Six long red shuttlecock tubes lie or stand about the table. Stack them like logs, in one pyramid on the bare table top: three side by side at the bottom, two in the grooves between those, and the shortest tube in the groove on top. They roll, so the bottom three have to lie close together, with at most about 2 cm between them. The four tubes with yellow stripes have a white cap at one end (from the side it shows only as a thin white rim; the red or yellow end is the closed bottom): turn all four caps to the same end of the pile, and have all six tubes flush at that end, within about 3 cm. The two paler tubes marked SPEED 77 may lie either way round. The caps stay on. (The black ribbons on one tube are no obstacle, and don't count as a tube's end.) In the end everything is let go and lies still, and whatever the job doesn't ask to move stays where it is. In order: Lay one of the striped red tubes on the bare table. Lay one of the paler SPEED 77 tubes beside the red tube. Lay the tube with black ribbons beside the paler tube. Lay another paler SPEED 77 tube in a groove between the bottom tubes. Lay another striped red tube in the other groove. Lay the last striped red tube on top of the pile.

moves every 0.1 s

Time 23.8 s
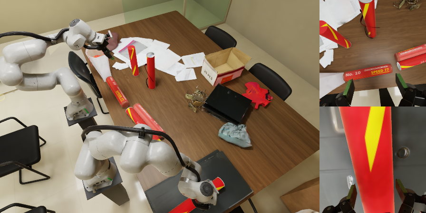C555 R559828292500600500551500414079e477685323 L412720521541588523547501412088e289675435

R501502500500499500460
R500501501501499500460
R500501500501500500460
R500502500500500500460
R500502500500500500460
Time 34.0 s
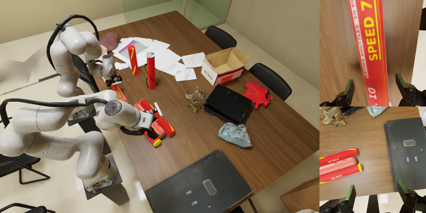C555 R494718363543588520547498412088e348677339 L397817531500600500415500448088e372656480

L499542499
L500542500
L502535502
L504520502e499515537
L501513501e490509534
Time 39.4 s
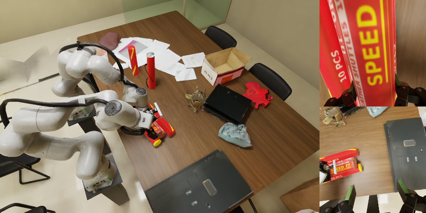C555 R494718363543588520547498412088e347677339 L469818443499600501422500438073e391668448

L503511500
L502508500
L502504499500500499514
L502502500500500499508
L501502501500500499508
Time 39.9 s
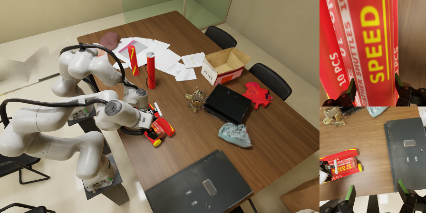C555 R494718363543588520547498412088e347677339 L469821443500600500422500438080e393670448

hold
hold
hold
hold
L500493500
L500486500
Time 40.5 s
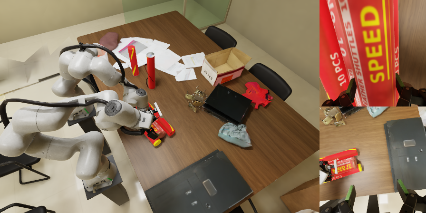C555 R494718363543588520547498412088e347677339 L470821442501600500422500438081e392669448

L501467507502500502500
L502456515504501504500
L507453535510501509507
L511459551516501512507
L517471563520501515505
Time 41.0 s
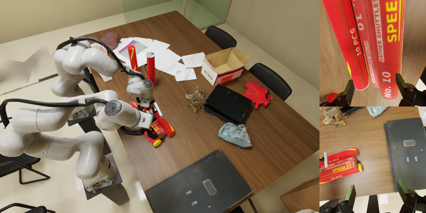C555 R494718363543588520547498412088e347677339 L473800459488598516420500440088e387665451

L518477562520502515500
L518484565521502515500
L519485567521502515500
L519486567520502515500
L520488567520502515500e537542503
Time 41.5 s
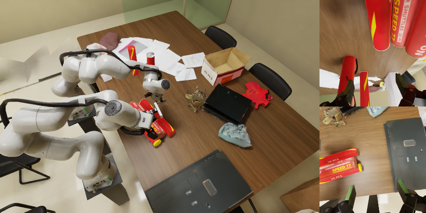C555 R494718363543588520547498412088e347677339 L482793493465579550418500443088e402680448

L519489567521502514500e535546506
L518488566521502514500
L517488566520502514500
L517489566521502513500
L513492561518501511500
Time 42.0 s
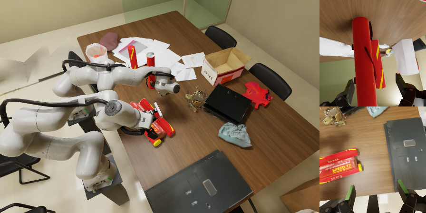C555 R494718363543588520547498412088e347677339 L490789528452545575416500446088e417705452

L509494554514501509500
L502495534508501505500
L498498520504500502500
L497498505
L500497502
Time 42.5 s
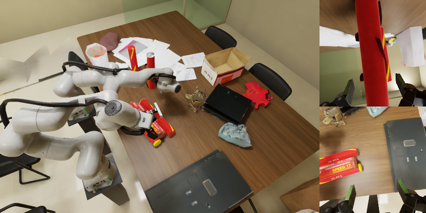C555 R494718363543588520547498412088e347677339 L491789541449534579416499446088e420716457

L501497501
L501497501
L501497501
L501497501
L500498500
hold
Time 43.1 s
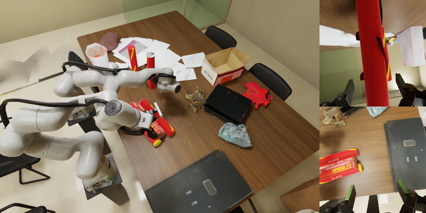C555 R494718363543588520547498412088e347677339 L491788542449534579416499447088e420716457

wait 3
L496502506
L492504511
L484510524
L478513532
L478514533
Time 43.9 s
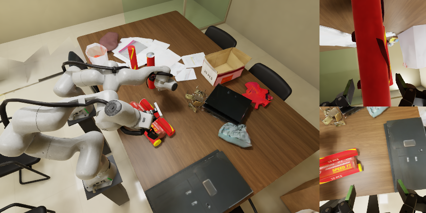C555 R494718363543588520547498412088e347677339 L483792552449533579416499446088e420713459

L483512527
L491507515
L494505509
L498502504499500499460
L499501502499500499460
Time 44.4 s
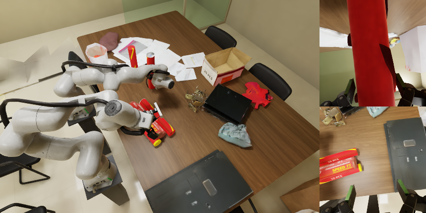C555 R494718363543588520547498412088e347677339 L479795559449533579416500446085e420712461

L499500501499500499460
L499501500500500500460
L500501499500501500460
L500501499500501500460
L500501500499500500460
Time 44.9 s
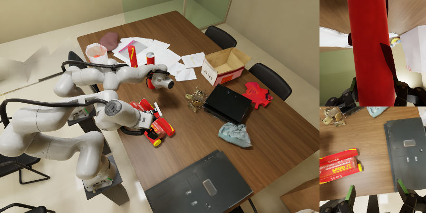C555 R494718363543588520547498412088e347677339 L479795559450533580415500447071e420711461

hold
hold
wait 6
L499494500
L499487500
L503478490496500498490
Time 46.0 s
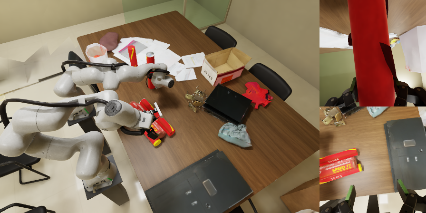C555 R494718363543588520547498412088e347677339 L479793558450536579416499446071e419709461

L507472481493500497490
L516479463485498494490
L522489453479497492490
L529498448476497491490
L530501449477496491490
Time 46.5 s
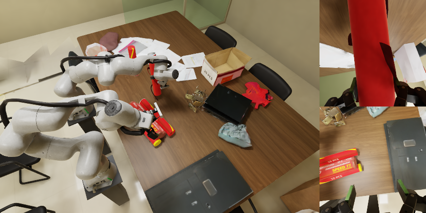C555 R494718363543588520547498412088e347677339 L490787536454566559417492445071e415697463

L528507447476495491490
L525509446476495491490
L517509445476495490490
L511509443476494490490
L501510441476493489490
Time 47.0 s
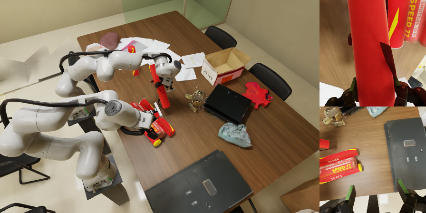C555 R494718363543588520547498412088e347677339 L500792504464592518420480443071e413692468

L495512443476493489490e480467512
L486513443477493489490e476462512
L482513444477492489490
L480516444478491489490
L481517443478491489490
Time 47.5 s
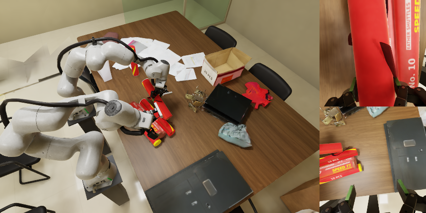C555 R494718363543588520547498412088e347677339 L493799473482595473424469442071e403677472

L486518452482492491490
L490518462485493492490
L495516479492496495490
L497514491497498498490
L500506501
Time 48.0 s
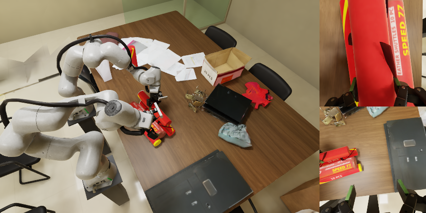C555 R494718363543588520547498412088e347677339 L488807458493589455426465442071e400674474

L502502502
L501500503
L500500502
L500500502
L500500502
L500500502
hold
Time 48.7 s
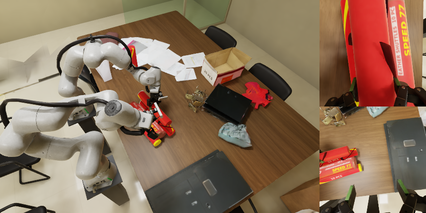C555 R494718363543588520547498412088e347677339 L488807459493589455426465442071e401675474

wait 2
L498506499499500502490
L497511497498499504490
L495521494497498504490
L495526493497499503490
L494524493
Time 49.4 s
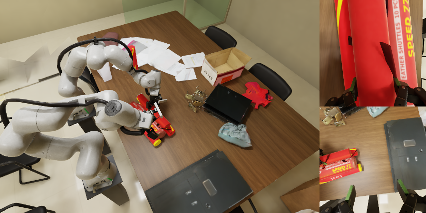C555 R494718363543588520547498412088e347677339 L485816457489587452429459442071e404679474

L496519495
L498510496
L498507498
L500504499500499500514
L500502499500500500508
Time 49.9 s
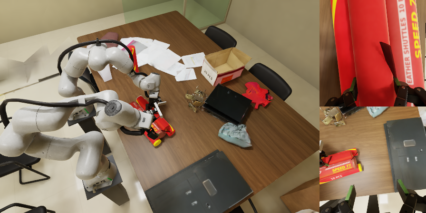C555 R494718363543588520547498412088e347677339 L484820455490587452429459442074e406681474

L500501499500500500508
hold
hold
hold
hold
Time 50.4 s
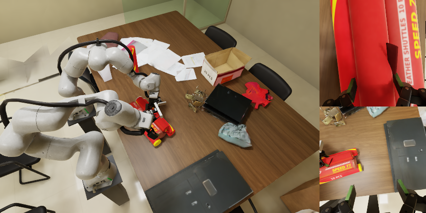C555 R494718363543588520547498412088e347677339 L484820455490587452429459442079e405681474

L502494502
L505488504
L504476520504501502500
L500471534508502504500
L494471553514504507508
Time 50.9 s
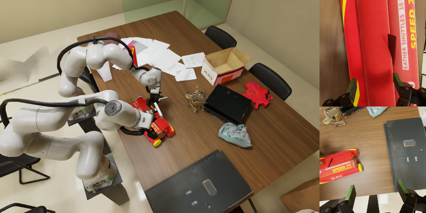C555 R494718363543588520547498412088e347677339 L486813463488589457429462440079e403678475

L489477561517505509508
L486484566520504511507
L485485566520503511500
L484486566520503511500
L484488566520503512500
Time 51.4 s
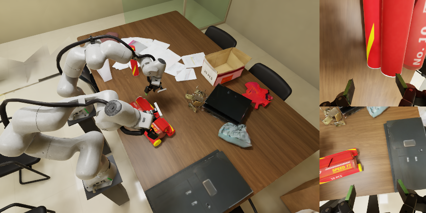C555 R494718363543588520547498412088e347677339 L478802501468594494431472433087e402677474

L484490567520503512500
L485491566520502512500
L483490567520501513500e512517505
L483490567520501514500e514520507
L484491567520500513500
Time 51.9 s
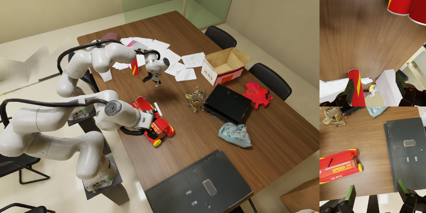C555 R494718363543588520547498412088e347677339 L469798536448581528434483427087e408685475

L484491566520500513500
L483490566520499514500
L483490566519499514500
L482491566518498514500
L481492566518497514500
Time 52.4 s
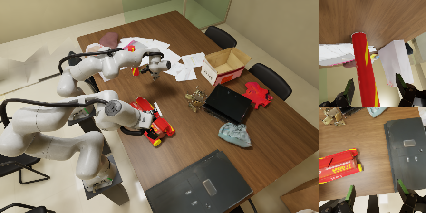C555 R494718363543588520547498412088e347677339 L459793571430551551439495421087e416702480

L482493558516497512500
L484496550513498510500
L487497530507499506500
L490500516503500503500
L496499504
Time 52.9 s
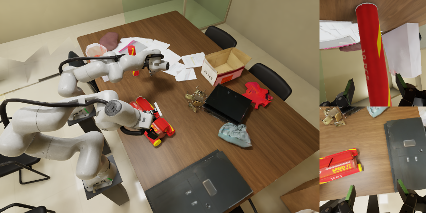C555 R494718363543588520547498412088e347677339 L451793590424534555441500419087e419716487

L499498500
L500498499
L500498500
hold
hold
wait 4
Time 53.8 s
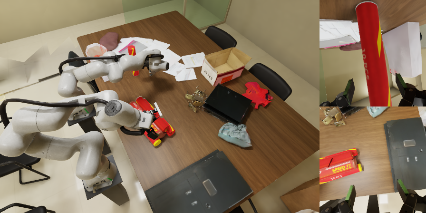C555 R494718363543588520547498412088e347677339 L451793590424534556441500419087e419716486

L494502503
L488504507
L474510516500499499500
L466514522
L466515523
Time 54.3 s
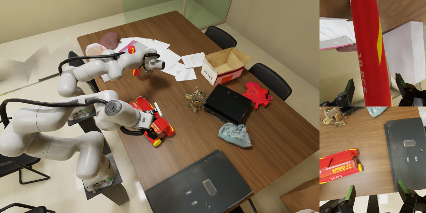C555 R494718363543588520547498412088e347677339 L440797597423534555442500419087e418713488

L474513519
L485507510
L491504506
L496501503500500500460
L498501502500500500460
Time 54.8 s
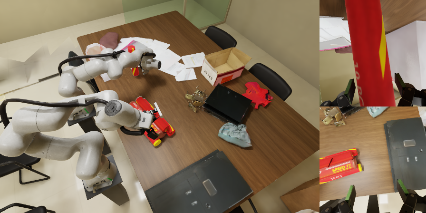C555 R494718363543588520547498412088e347677339 L433800602423534555442500419080e417712490

L499501501500500500460
L500501500500501500460
L500501500500501500460
L500501500500500500460
L500501500500500500460
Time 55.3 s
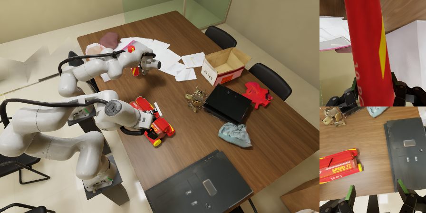C555 R494718363543588520547498412088e347677339 L433800602424534555441500419068e417712490

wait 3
L500494500
L500487500
L502478490498495497490
L504472481497489495490
L509476465494481492490
L512483456494476489490
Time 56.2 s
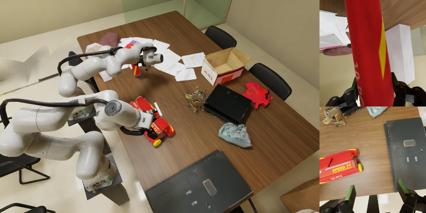C555 R494718363543588520547498412088e347677339 L435791591418544537459501409068e415706491

L514489450494473487490
L514489450496473486490
L514492449497473485490
L514494449499473485490
L514495448501472485490
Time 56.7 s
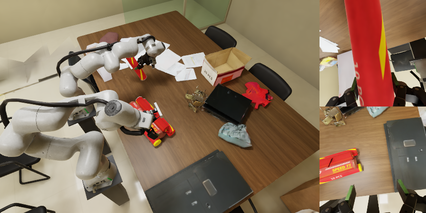C555 R494718363543588520547498412088e347677339 L443787565426567494508501400067e411700494

L513496447502472486490
L512497447503473486490
L513498448505473486490e475450483
L513498448507473486490e470448479
L512498448508473486490
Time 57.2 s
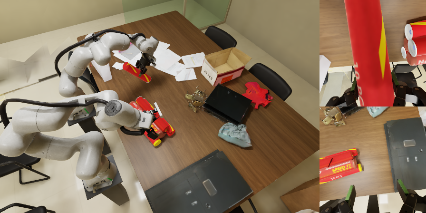C555 R494718363543588520547498412088e347677339 L451786538456584470557501418067e400678487

L511500448510473488490
L512501447511474489490
L512501448512474490490
L512500449512473491490
L511500450513473492490
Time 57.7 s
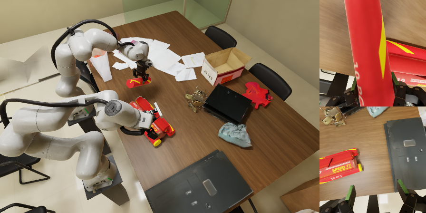C555 R494718363543588520547498412088e347677339 L459786512487596475590501456067e382660474

L512500450514473493490
L511501451515473496490
L510500454515474498490
L506500474510485499490
L506499475509486500490
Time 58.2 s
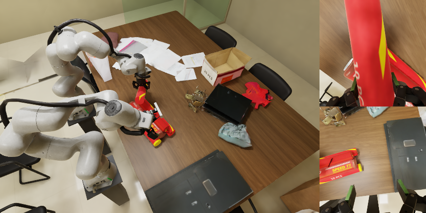C555 R494718363543588520547498412088e347677339 L464787490499600495600501497067e371654467

L503499485506488500490
L507499470509486500490
L504500479506488500490
L507501472510485502490
L506501482507487501490
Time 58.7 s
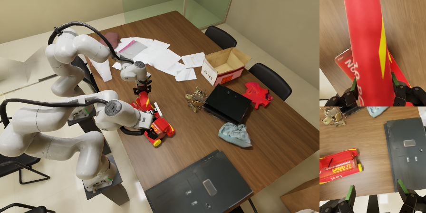C555 R494718363543588520547498412088e347677339 L467787479498600506598500521067e371654463

L509501469511484503490
L510503462512476505490
L513503452514474507490
L514506458511479506490e529521471
L509508473508483506490e525520481
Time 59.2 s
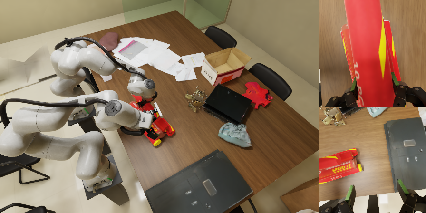C555 R494718363543588520547498412088e347677339 L472790458485596524584500555067e382662448

L504507490504491504490
L503508494502497502490
L499506497
hold
L500497500
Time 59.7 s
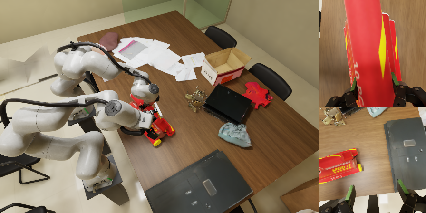C555 R494718363543588520547498412088e347677339 L473794455479594526578500562067e387666445

L500498500
hold
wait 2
L498504501499501500490
L497510503500502500490
L498521503
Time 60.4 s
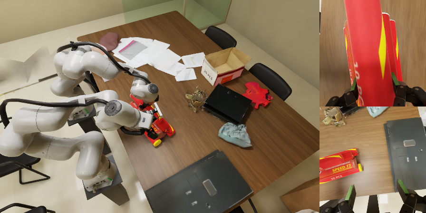C555 R494718363543588520547498412088e347677339 L472795456479594526579501561067e386666445

L500528502500502500490
L502528500
L502522500
L502511499
L501507499
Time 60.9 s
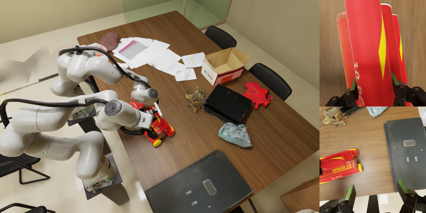C555 R494718363543588520547498412088e347677339 L472806456479594526580501560067e391670443

L501504499500500499514
L502503500500500499508
L501502500500500500508
hold
hold
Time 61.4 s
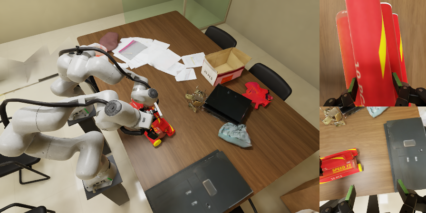C555 R494718363543588520547498412088e347677339 L472807456480594526580501560075e391671443

hold
hold
hold
L500493500
L500486500
L499466500
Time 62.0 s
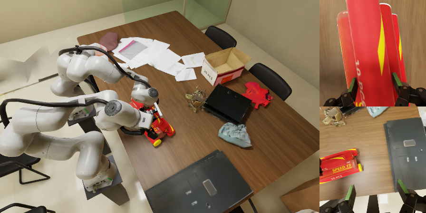C555 R494718363543588520547498412088e347677339 L472803456480594526580501560075e389669444

L499452501
L498437501501500500512
L498433501501500500512
L498439501501500500510
L498447501
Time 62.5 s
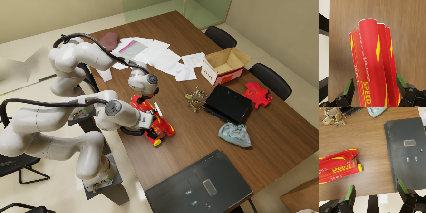C555 R494718363543588520547498412088e347677339 L472772456480595526580501560087e378659451

L499467501
L500479501
L499493501
L499498501
hold
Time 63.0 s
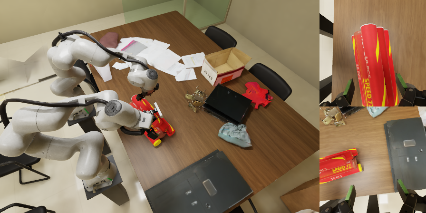C555 R494718363543588520547498412088e347677339 L472765456480594526580501560087e375657453

hold
hold
hold
hold
hold
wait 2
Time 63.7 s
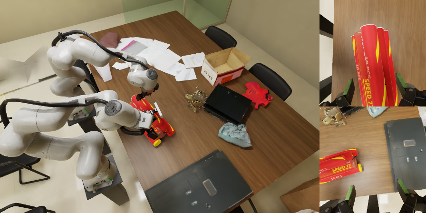C555 R494718363543588520547498412088e347677339 L472765456480594527580500560087e375657453

hold
hold
hold
hold
hold
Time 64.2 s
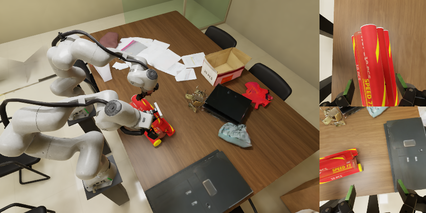C555 R494718363543588520547498412088e347677339 L472765456480594527580500560087e375657453

hold
hold
hold
hold
hold
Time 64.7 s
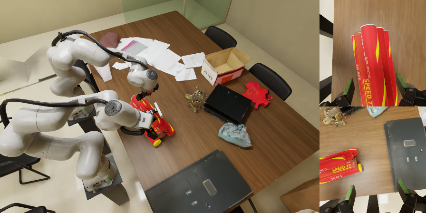C555 R494718363543588520547498412088e347677339 L472765456480594527580500560087e375657453

done
